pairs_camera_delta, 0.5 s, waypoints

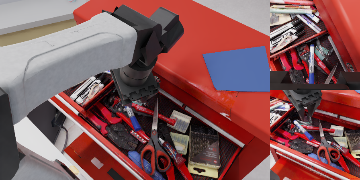R 3 28 595, -12 24 96, 92 -33 20, 30. Camera 605, 0 -59 -81

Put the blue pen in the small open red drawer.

position x=-8 y=+10 z=+4 rotation rx=-1.0 ry=-3.2 rz=+0.4 grip=-1
